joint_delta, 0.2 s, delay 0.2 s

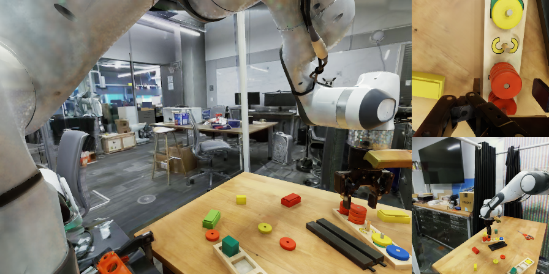R joints -20 47 6 -88 -6 134 -62, 685 -176 60, 0 0 -100, -76 65 0, 62. Camera 43 -293 366, 64 74 -20, 76 -65 -3

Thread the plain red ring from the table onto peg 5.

R500490501500500487503501
